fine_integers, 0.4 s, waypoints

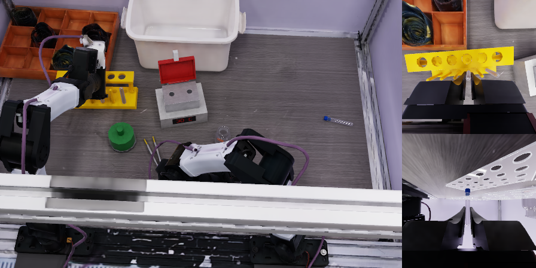R 165 -177 58, 22 -56 -80, 93 35 0, 11. L 442 243 79, 70 -3 -71, -3 -100 1, 10. Camera -391 -88 1284, 50 2 -87, 5 -100 0
16470,-17706,5776,14593,21122,-4828,1057,44192,24261,7865,28923,-378,11796,1048

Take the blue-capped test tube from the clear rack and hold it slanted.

16443,-17735,6162,14593,21122,-4828,0,44084,24273,7675,28979,-370,11648,2219
